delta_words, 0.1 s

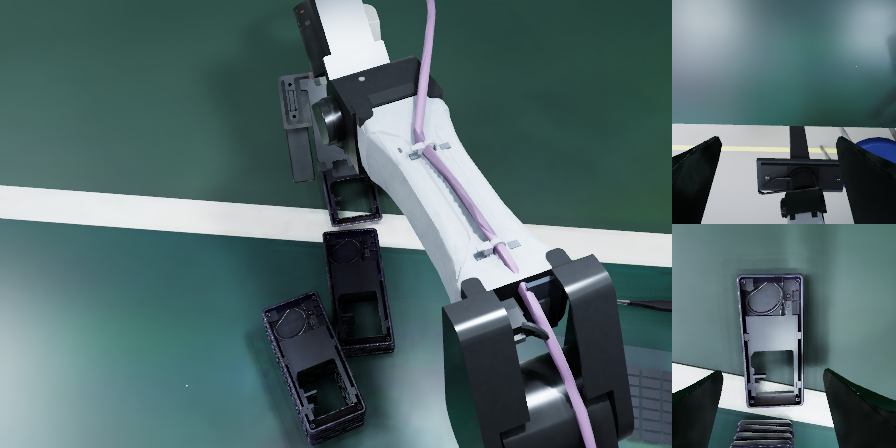R 14 751 439, -7 87 50, 99 -1 15, 76. L -297 499 227, 2 90 43, 100 1 -7, 87. Camera 809, 0 90 44, 100 0 0

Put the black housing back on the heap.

R left 1 down 11 away 5 tipnear 1 ccw 1 open 1 L right 0
